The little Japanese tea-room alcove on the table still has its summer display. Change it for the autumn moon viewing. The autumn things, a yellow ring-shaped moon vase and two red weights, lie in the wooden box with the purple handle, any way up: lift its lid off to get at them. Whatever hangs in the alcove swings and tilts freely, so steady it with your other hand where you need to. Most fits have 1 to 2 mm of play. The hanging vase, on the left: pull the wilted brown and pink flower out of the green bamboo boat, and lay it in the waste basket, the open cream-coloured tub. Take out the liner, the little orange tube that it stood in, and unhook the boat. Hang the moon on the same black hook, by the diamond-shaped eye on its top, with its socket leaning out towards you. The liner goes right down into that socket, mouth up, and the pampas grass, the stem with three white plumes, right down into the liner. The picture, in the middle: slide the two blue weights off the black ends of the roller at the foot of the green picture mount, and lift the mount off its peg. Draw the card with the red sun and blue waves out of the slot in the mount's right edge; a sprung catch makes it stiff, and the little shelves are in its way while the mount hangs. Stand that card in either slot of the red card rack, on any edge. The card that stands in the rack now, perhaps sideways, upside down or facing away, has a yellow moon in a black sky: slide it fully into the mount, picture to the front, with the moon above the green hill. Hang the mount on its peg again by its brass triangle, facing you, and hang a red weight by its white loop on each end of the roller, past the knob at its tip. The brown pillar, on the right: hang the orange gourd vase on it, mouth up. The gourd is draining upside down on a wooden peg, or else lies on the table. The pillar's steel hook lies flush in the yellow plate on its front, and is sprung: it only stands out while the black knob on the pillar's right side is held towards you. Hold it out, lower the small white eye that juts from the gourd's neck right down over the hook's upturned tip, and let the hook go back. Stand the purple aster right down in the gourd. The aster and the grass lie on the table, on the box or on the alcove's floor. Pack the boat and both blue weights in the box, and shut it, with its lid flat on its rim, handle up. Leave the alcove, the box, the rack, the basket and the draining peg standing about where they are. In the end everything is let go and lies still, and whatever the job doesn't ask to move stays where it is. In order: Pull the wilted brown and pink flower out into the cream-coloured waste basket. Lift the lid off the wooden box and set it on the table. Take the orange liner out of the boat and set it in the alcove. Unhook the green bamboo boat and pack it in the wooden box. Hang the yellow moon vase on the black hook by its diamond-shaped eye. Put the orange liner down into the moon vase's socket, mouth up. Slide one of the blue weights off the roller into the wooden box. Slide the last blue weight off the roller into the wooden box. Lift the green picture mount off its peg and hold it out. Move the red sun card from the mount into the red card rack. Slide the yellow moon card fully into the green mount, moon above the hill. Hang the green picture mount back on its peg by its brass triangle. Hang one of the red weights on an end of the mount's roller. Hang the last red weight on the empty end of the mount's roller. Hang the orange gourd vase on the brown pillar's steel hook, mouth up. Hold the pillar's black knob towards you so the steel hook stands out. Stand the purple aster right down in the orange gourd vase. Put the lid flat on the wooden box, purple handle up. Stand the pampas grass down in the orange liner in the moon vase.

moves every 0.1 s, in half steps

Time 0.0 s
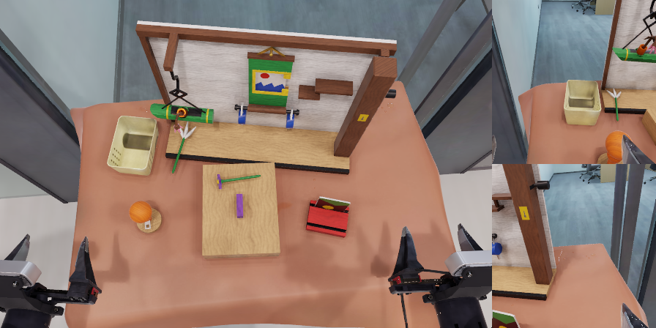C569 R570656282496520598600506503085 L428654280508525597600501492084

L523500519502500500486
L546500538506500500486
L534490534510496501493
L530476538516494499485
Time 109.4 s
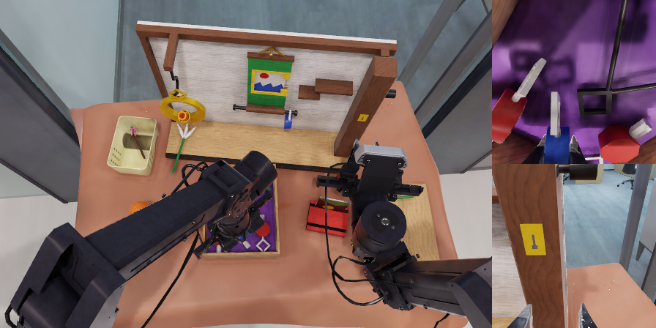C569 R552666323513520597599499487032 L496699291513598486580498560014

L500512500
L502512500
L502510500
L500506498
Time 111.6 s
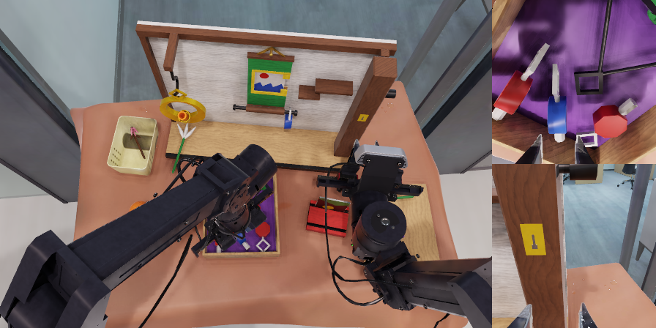C569 R552666323513520597599499487032 L496692291515598487580496560021

L479456487528512509500
L469466484537516514500
L463476488541516514500
L457484488541514514500
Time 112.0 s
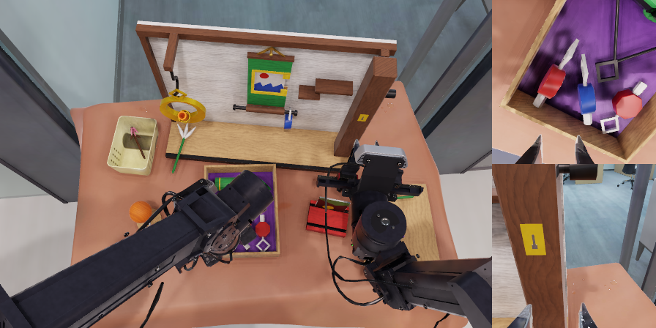C569 R552666323513520597599499487032 L489685286507600507586490551021

L459484488541514512500
R472512503 L460488490539514512500
R446522507502500500500 L464490492539514512500
R450522505 L474492497530510510500
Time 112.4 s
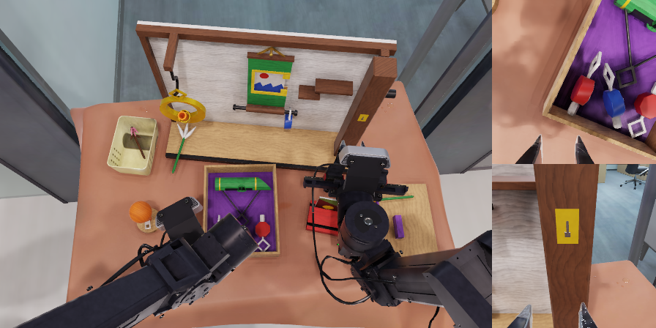C569 R545669323511520597599499489032 L482683282502596528591486540021

R454518508504504502495 L478492499528508507500
R447522511504504502495 L474492497528508507500
R435528509 L472492493530510510500
R460518504 L484494501522506507500
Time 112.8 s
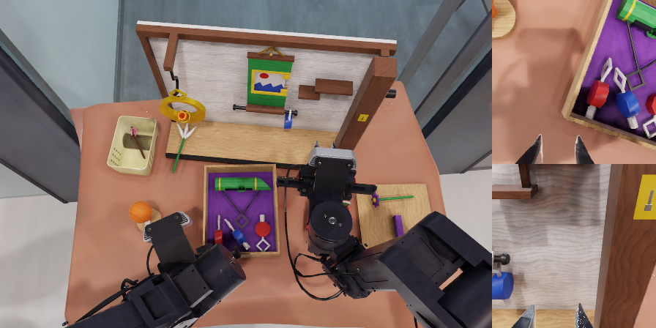C569 R534674325511518598599499489028 L477682279500591542593485532021

R461516510 L484494501522506507500
R457520516502504502500 L478494497524508507500
R451526516 L476492495524508507500
R459524512 L482492499522506507500
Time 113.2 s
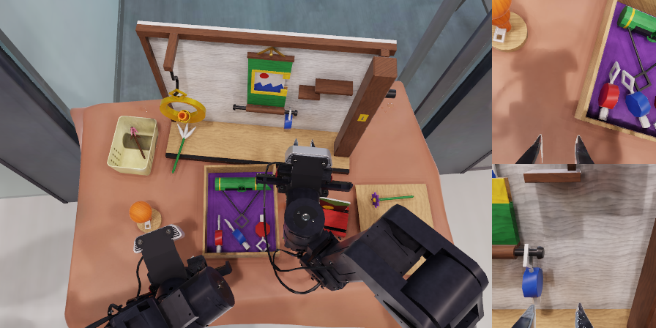C569 R525677328511517598599501488028 L473682277500586552595485526021

R482514505 L490494503516502505500
R490512509 L496494506510500503500
R491512518500504500500 L500494508
R489514517 L500496506
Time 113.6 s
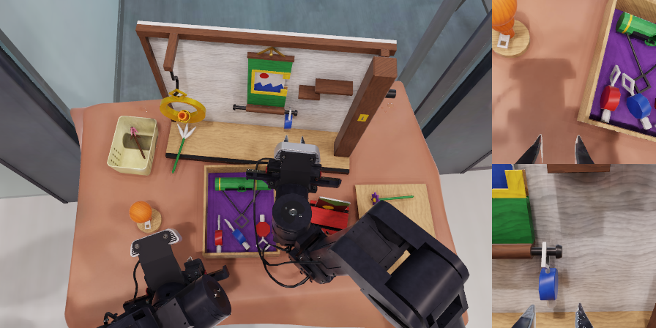C569 R521679331512516598599501488028 L472681276500584555596484524021

R493512514 L500498506
R495510512 L500498506
R495510512 L500498504
R496512510
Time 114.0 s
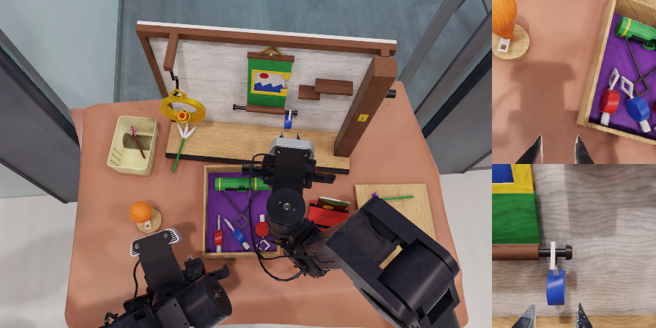C569 R519680333512516598599501488028 L472681277499583556596484524021

R496510510
R498510508
R502506504
R504506500
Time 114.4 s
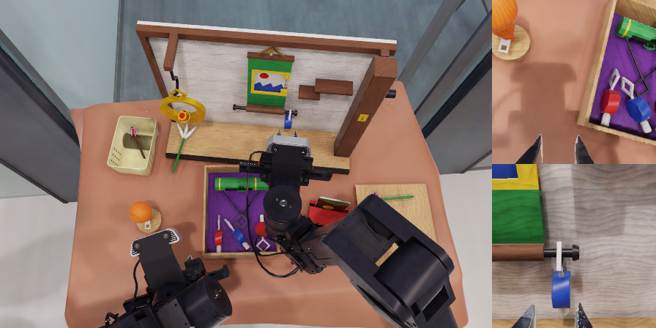C569 R518681335512516598599501487028 L472681277499582557596485524021

R504506500
R504506500
R504504500
hold
hold
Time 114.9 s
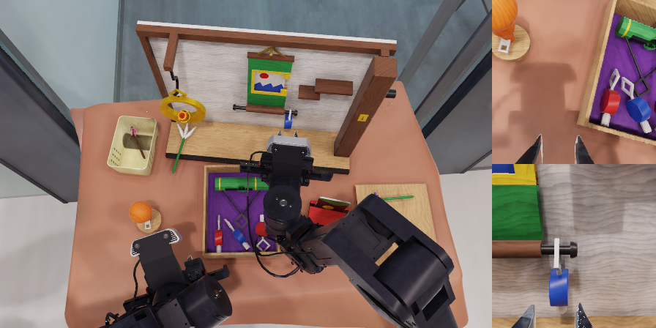C569 R519681335513517598599500487028 L472681277499582557596485524021

hold
hold
R501502516
R500502530498498502500
R501504524
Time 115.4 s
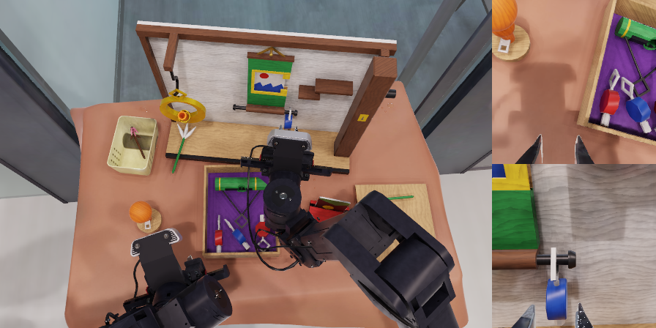C569 R519681338514517598599501486028 L472681277499582557596485524021

R499506520496496500500
R495506518
R495504516
R497506514496496500500
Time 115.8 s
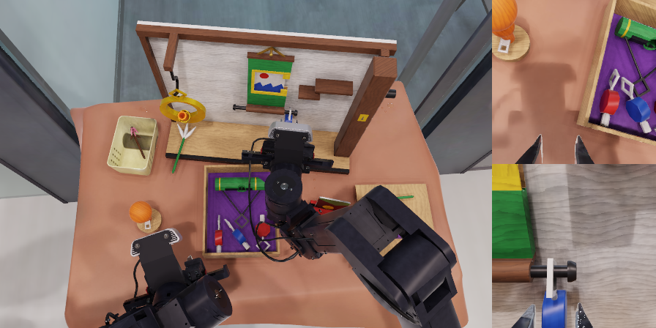C569 R519682341513518597599501487028 L472681277499582557596485524021

R495504514
R494502510
R496502506
R496502502498498500472
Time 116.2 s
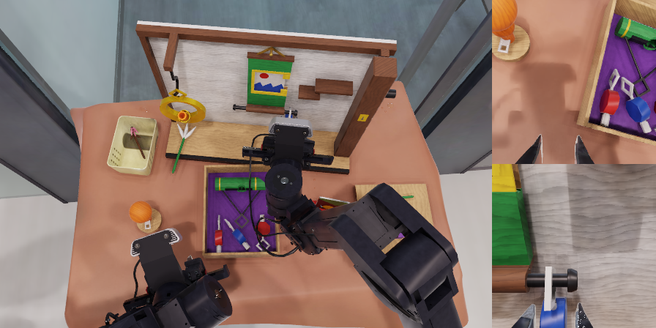C569 R520682343512520597599501487021 L472681277499582557596485524021

R496502502498498500472
R496500502500498500486
R496498500500498500486
R498498500500498500487
R494492500501500514490
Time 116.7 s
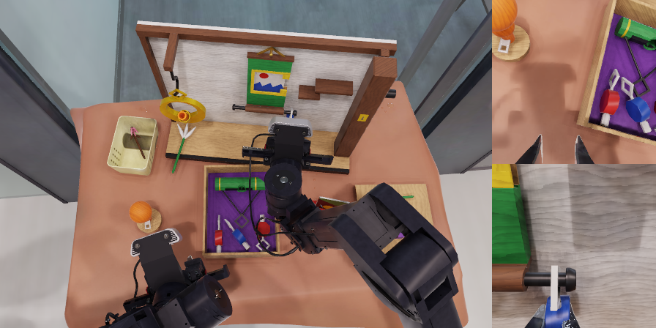C569 R519682343512521597599502487014 L472681277499582557596485524021

R490484499504500530490
R492486500503500524490
R494490500501500512490
R498494500
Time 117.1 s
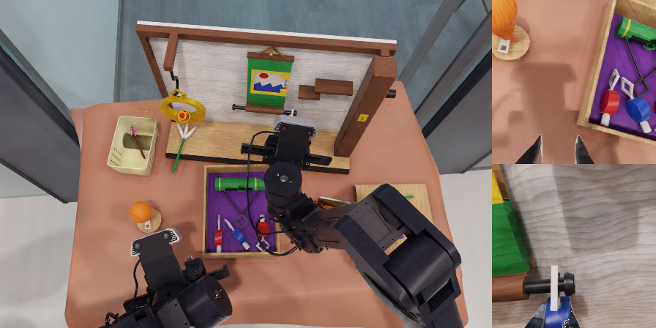C569 R519682343510521597598513487014 L472681277499582557596485524021

R498494500
R498492500
R498492500
R498494500
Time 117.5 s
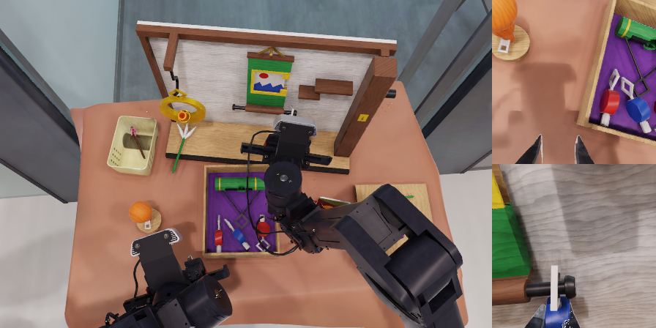C569 R519681343510521597598513487014 L472681277499582557596485524021

hold
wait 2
R500498500501500514490
R500498500503500528490
R506500500503502522490
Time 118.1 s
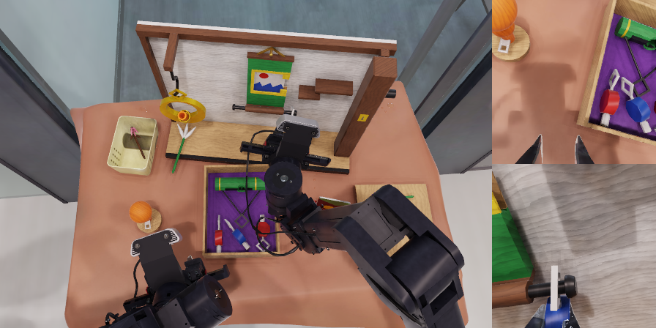C569 R518680343508521597597521488014 L472681277499582557596485524021

R512500501501502510490
R516498499
R518498499
R516498501502500498490
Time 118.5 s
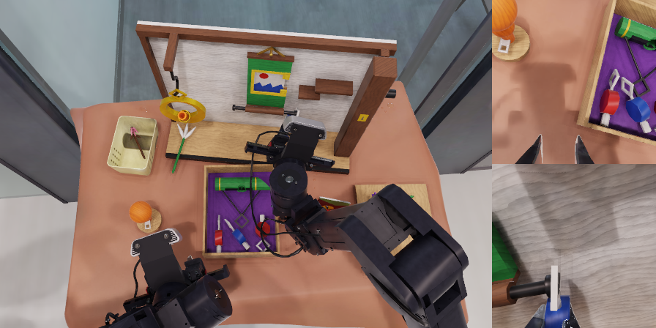C569 R521681343508521597596524487014 L472681277499582557596485524021

R516498501502500496490
R512498501
R512498501502500494490
R514498499500500492490
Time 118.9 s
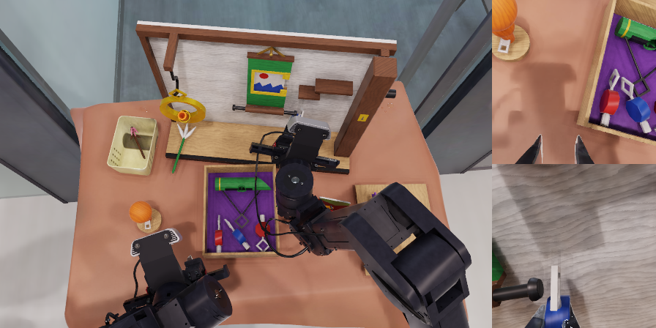C569 R523681342508521597597522487014 L472681277499582557596485524021

R512498501
R508496502
R504498500
hold
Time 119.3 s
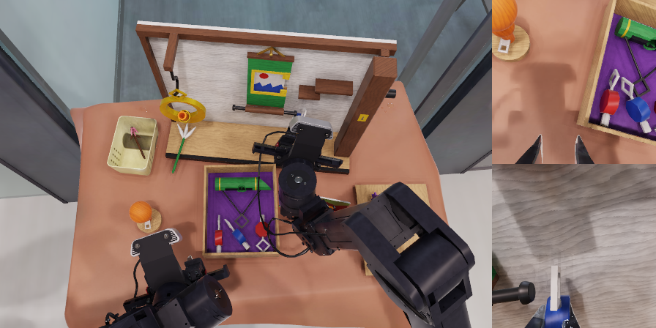C569 R524681343509521597597521487014 L472681277499582557596485524021

hold
hold
hold
R499498484
R494500466
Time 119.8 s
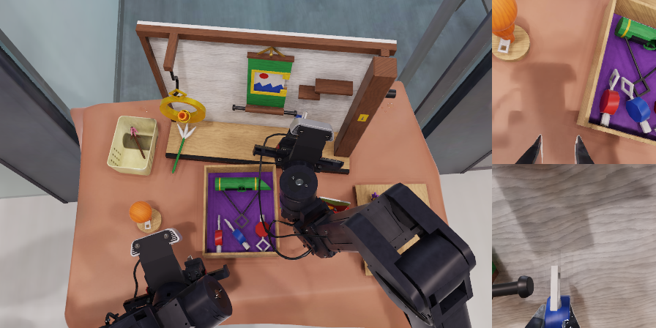C569 R524681341509521597597520487014 L472681277499582557596485524021

R497500450488494495490
R505500444477486489490
R528504459467482486490
R545514474463482482490
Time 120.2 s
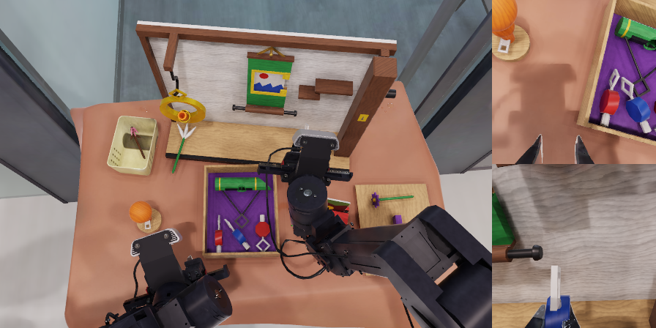C569 R525679332502531595599513493014 L472681277499582557596485524021

R534520470461482482490
R506520458461478482490
R474520451461476482490
R462520450461478480490
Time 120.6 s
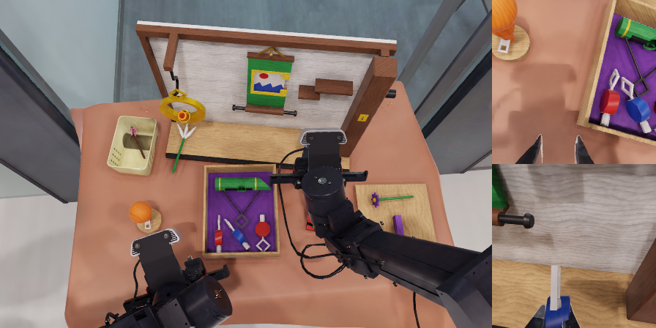C569 R528679325495554584600502505014 L472681277499582557596485524021

R452518450461478480490
R452514452461480480490
R454514454461480480490
R454514454461480482490
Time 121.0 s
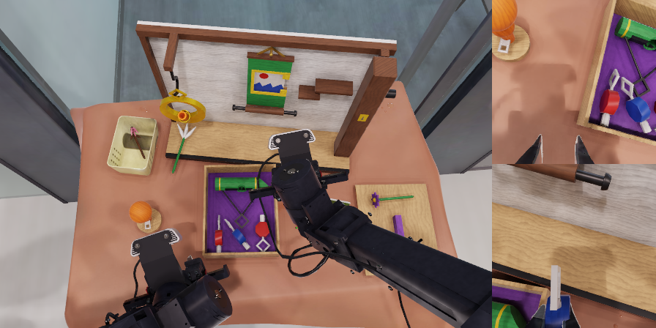C569 R519679319491570570598495518014 L472681277499582557596485524021

R456514454461482482490
R456514454461482482490
R456520452459482480490
R456518454459482480490
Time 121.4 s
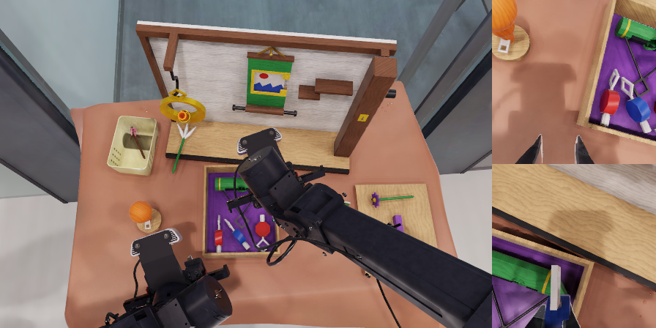C569 R507678312490586549594491534014 L472681277499582557596485524021

R454516456459480480490
R456514456461480480490
R456514462461480478490
R454514468461480478490
